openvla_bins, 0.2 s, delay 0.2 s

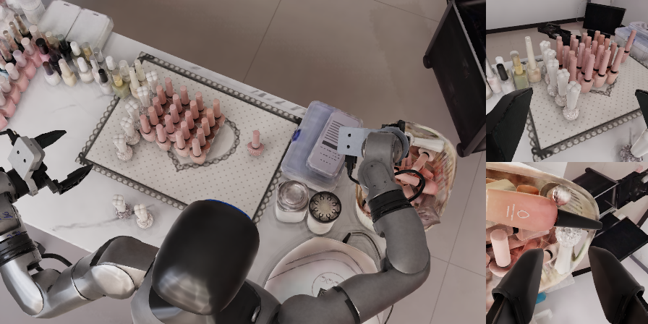R 279 -34 1293, 31 -7 95, 8 -99 -10, 36. L -300 -19 1255, 75 -49 44, 64 70 -32, 82. Camera 1320, 0 -37 -93

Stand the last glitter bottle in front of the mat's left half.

129 128 131 128 129 128 114 128 128 128 128 128 128 255
